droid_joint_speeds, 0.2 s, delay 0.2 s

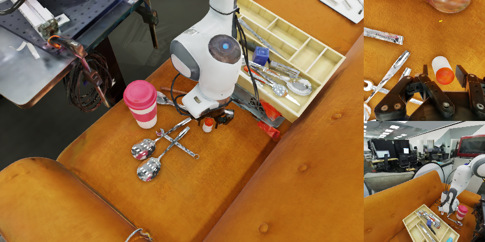R joints 5 79 0 -100 20 179 54, 497 11 37, 0 -1 -100, 94 35 0, 52. Camera 611 -325 730, -25 38 -89, 85 53 -1

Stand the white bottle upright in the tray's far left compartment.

[0.00, 0.00, 0.00, 0.00, 0.00, 0.00, 0.00, 0.40]
